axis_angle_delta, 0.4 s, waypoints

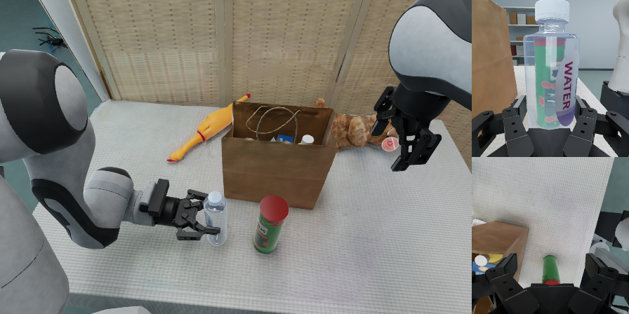R 384 -228 390, -3 0 -100, -98 -18 3, 85. L 340 100 122, -2 -100 -6, -100 2 1, 57. Camera 7 40 789, 63 3 -78, 9 -100 3

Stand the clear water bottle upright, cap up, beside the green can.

right position: 0.0 0.0 0.0; gripper: 8.5
left position: -0.2 0.0 0.2; rotation: 0.62 0.05 -0.79 0.6; gripper: 8.5
